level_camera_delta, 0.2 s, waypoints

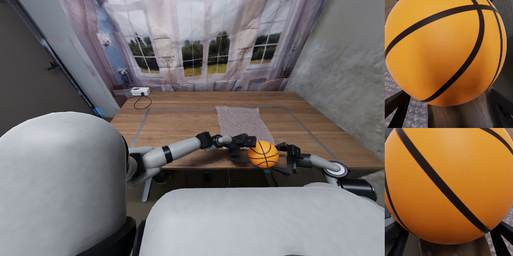R 369 485 281, -72 55 43, 31 -31 90, 89. L 274 482 306, 86 49 -16, -33 29 -90, 89. Base. Camera 523, 0 71 70, 100 0 0

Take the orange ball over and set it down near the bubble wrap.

R499499502501499500500 L502498500500500499500 B500500500
